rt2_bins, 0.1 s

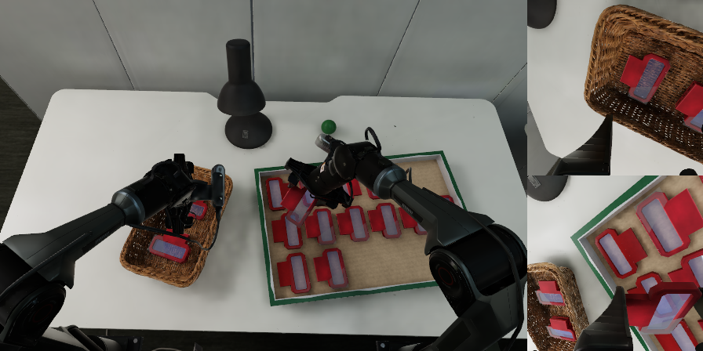R 350 -103 139, 14 28 -95, -44 -84 -32, 70. L 323 180 157, 32 14 -94, -95 -3 -32, 89. Camera 0 0 889, 46 0 -89, 2 -100 1

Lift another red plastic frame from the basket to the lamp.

0 116 112 121 120 139 147 106 118 138 123 119 143 116 28
